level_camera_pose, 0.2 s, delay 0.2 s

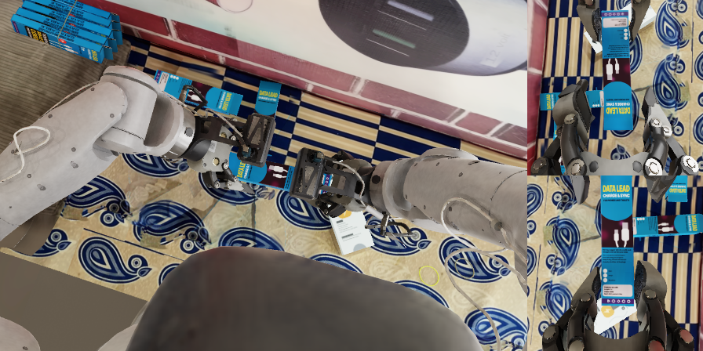R 70 907 140, -69 71 16, 23 1 97, 42. L -16 889 160, 69 70 -17, -24 0 -97, 64. Camera 1013, 0 99 16, 100 0 0
R518727285431571516523501597042 L496722290569570483476500403064

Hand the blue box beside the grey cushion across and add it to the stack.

R534728281431571516523501597035 L471715296572569498497500400066
